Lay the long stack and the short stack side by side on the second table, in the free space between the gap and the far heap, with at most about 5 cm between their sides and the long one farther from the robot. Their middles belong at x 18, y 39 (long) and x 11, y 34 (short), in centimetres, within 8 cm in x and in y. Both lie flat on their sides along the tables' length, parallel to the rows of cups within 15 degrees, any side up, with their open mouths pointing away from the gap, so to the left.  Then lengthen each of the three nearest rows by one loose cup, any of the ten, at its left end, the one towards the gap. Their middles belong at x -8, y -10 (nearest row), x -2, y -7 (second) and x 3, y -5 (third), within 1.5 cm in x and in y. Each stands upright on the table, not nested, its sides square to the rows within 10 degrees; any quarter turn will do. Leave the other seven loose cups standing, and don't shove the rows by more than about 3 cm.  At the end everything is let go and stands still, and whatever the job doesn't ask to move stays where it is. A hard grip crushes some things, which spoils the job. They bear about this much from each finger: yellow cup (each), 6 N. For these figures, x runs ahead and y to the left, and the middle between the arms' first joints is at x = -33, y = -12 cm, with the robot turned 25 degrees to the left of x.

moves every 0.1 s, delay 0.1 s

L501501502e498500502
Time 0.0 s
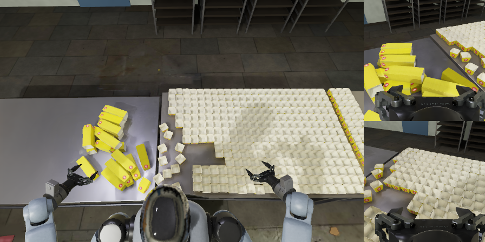C560 R602759333467559573591500542103e602730192 L379757328528558576593501464104e389729187

L504502507500503502500e493499506
L509504514501507504500e485497513
L514506521501510505500e478496520
L518509526501512506500e473495527
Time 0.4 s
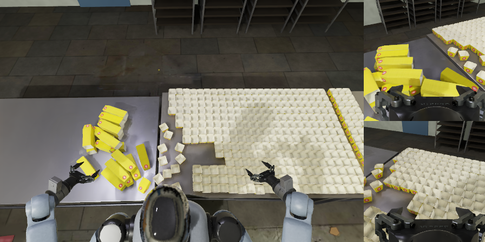C560 R602759333467559573591500542103e602730192 L382758332531559574591505458104e384728190

L523511531501515509500e468492534
L528514533501518510500e466489542
L535515535502521511500e465487549
L539518535502523513500e466484555
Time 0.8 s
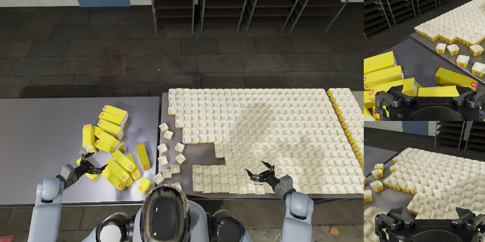C560 R602759333467559573591500542103e602730192 L392763345540563567577517438104e371724205

L543521533502524514500e469481562
L546523530502526515500e473477567
L548526526502528516500e479474572
L548528521502530517500e485471575
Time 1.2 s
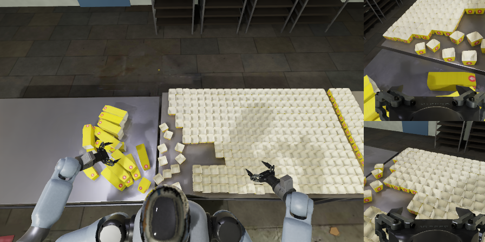C560 R602759333467559573591500542103e602730192 L411772358548571552544532416104e359715230

L546530516502531518500e493468576
L543532510501531519500e501467577
L538534505501531518500e510465575
L530532502502531519500e517462571
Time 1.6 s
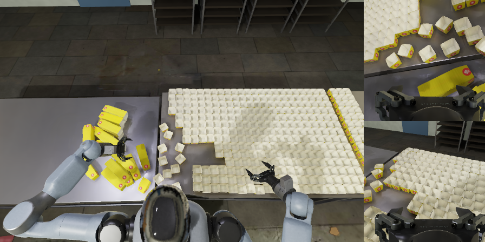C560 R602759333467559573591500542103e602730192 L430784364547583531493539408104e356703261

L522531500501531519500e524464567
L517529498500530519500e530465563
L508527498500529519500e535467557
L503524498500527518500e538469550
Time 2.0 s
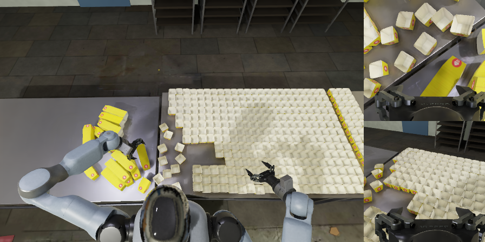C560 R602759333467559573591500542103e602730192 L440797363533594513444530423104e365688288

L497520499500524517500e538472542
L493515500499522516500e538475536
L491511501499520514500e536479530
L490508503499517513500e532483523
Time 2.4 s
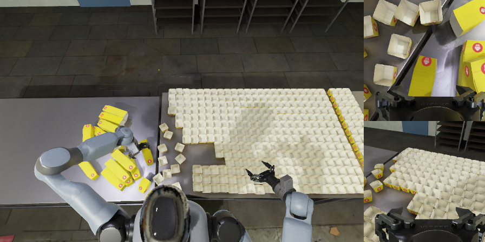C560 R602759333467559573591500542103e602730192 L439805362513599503416513448104e379677305

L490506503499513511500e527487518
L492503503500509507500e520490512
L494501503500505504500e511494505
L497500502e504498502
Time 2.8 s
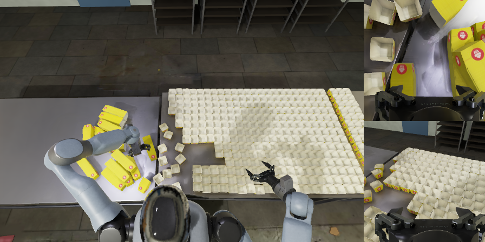C560 R602759333467559573591500542103e602730192 L436807362501600500407501463104e389672313

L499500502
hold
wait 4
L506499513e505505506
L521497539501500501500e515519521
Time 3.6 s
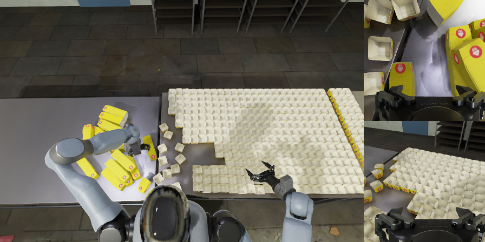C560 R602759333467559573591500542103e602730192 L436807363499600500407499464104e391673314

L536496558e523532530
L534497549501499499500e520530525
L516499524e509515511
L502500506
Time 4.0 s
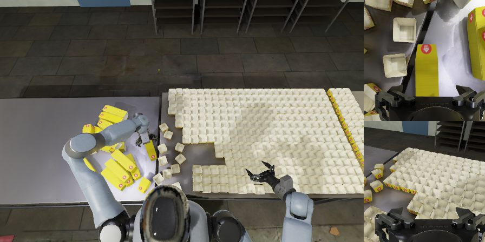C560 R602759333467559573591500542103e602730192 L446806380499600501407499464104e397681323

hold
hold
hold
L499507499499499499476
L499513498499499499476
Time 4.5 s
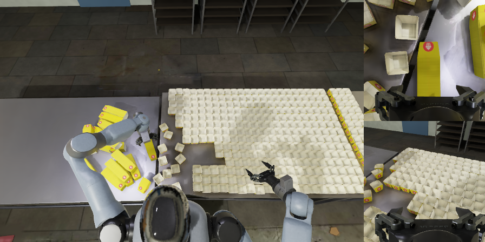C560 R602759333467559573591500542103e602730192 L446806381499600501407499464101e397683323

L498521498499499499482
L497525498500499500495
L497527498
L499526499
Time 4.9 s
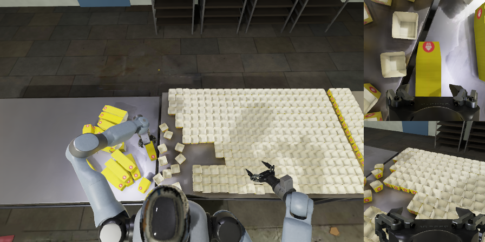C560 R602759333467559573591500542103e602730192 L446814380500600500407500462080e397687325

L499521500
L498516500
L499508501500500500471
L499503501500500500471
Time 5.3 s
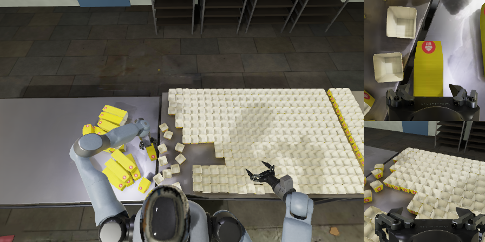C560 R602759333467559573591500542103e602730192 L446822380500600500407500462077e399691327

L499501501500500500478
L499501501500500500494
hold
hold
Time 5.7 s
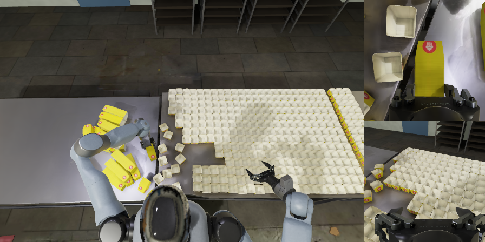C560 R602759333467559573591500542103e602730192 L446822380500600500407500462055e399691327

hold
L499491500500500500507
L499482500
L501467501
L503459501
L503457502
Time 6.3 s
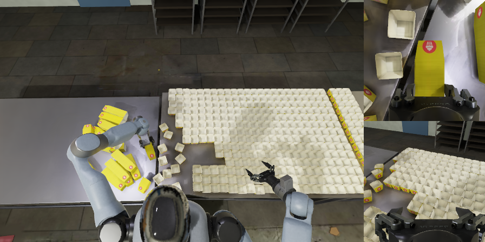C560 R602759333467559573591500542103e602730192 L445814380500600499408500462055e397687325

L502461501
L502477500
L503491500
L501499499
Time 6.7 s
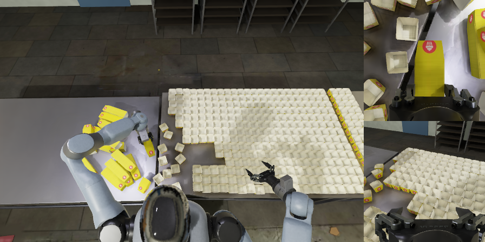C560 R602759333467559573591500542103e602730192 L445802381500600500407500462055e396681322

hold
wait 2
L499501506500496500500e502502502
L496506520501485500500e506507506
L491513539503472500500e512516512
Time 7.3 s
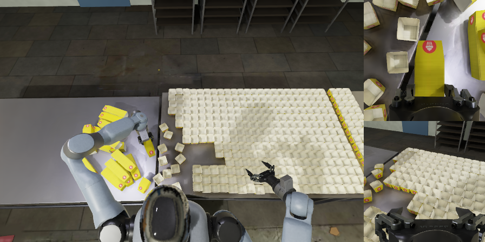C560 R602759333467559573591500542103e602730192 L445803382500600500410500457055e396682323

L484518551503461500500e516523516
L477521555502453501500e519529518
L473522553501450501500e521532517
L474522544500452501500e521533515
